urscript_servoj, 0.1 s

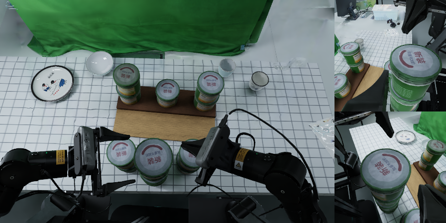R joints 36 56 -78 23 61 -28, 144 -82 397, 34 76 -55, 91 -41 0, 0. L joints -30 50 -68 -48 63 49, 108 61 396, 19 -91 -38, -98 -20 0, 98. Camera 12 -29 938, 38 0 -93, 4 -100 2
servoj([0.6205, 0.9720, -1.3643, 0.3929, 1.0731, -0.4900]) # right
rq_move(255) # right
servoj([-0.5265, 0.8754, -1.1820, -0.8315, 1.0991, 0.8609]) # left
rq_move(3) # left

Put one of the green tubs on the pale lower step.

servoj([0.6981, 0.9724, -1.3343, 0.3119, 1.0518, -0.4194]) # right
servoj([-0.6355, 0.9021, -1.1827, -0.7178, 1.0490, 0.7818]) # left
rq_move(0) # left
